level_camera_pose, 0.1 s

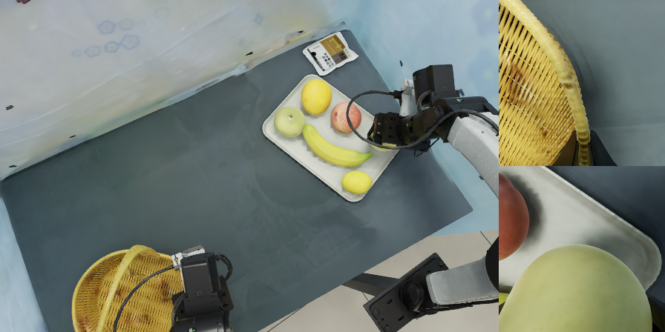R 319 769 261, -14 98 17, 98 16 -11, 76. L -104 764 -77, -22 96 15, 93 16 34, 7. Camera 841, 0 97 24, 100 0 0
R580692315486598517598516489076 L474691231478596515593516534007

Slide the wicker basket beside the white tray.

R576673314484597520598517492071 L478690232484596523599516501001
